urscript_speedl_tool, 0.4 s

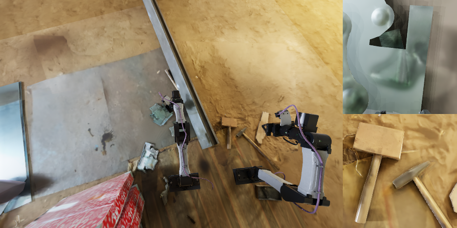R 563 786 179, -4 89 45, 100 0 10, 90. L -29 1147 418, -41 89 17, 66 17 73, 16. Camera 1204, 0 95 30, 100 0 0

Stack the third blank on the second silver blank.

speedl(in_tool([0.000, 0.000, 0.000, 0.00, 0.00, 0.00]), a=5) # right
rq_move(0) # right
speedl(in_tool([-0.071, -0.038, -0.031, 0.30, -0.05, -0.61]), a=5) # left
rq_move(255) # left
